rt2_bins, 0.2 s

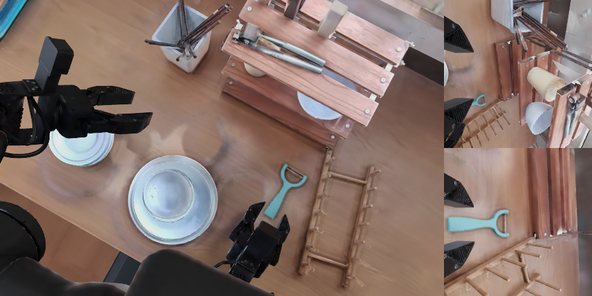R 258 -49 65, 71 -3 -70, -5 -100 0, 47. L 292 269 285, 53 -56 -64, -33 -83 45, 63. Camera 164 22 1275, 14 8 -99, 49 -87 0

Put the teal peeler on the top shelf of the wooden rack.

0 128 128 128 128 128 128 140 117 138 116 119 135 144 98
